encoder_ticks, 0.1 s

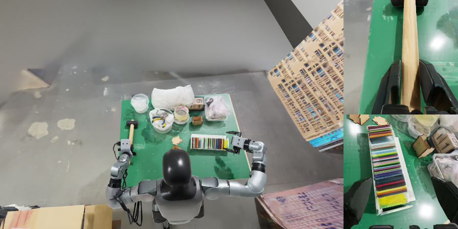R joints 20 -88 -33 15 56 -22 80, 243 -277 119, 46 70 -55, 89 -31 35, 81. L joints 5 62 37 -33 -87 60 22, 273 273 23, 81 -2 -59, -3 -100 -1, 22. Camera -127 39 1052, 51 -2 -86, -4 -100 0
2275,1048,1677,2222,2689,1797,2959,81,2100,2757,2472,1677,1060,2732,2298,22

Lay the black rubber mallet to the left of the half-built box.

2275,1048,1677,2222,2689,1797,2959,81,2102,2756,2459,1687,1087,2727,2278,0
